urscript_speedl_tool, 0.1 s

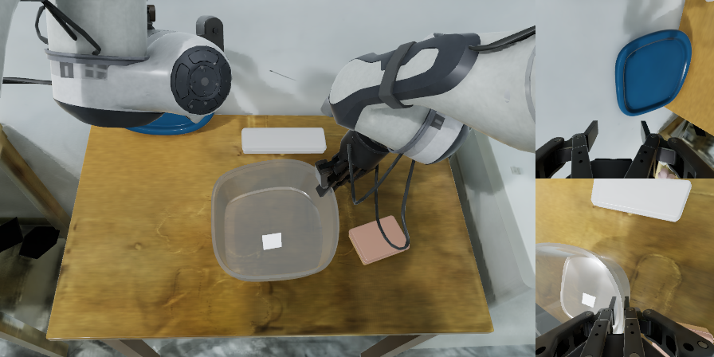R 148 752 400, -35 93 -14, 86 37 35, 14. L -189 557 548, -40 61 69, 4 76 -65, 64. Camera 852, 4 87 49, 100 -5 0

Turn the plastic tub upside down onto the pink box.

speedl(in_tool([0.000, 0.000, 0.000, 0.00, 0.00, 0.00]), a=5) # right
rq_move(255) # right
speedl(in_tool([0.000, 0.000, 0.000, 0.00, 0.00, 0.00]), a=5) # left
rq_move(69) # left
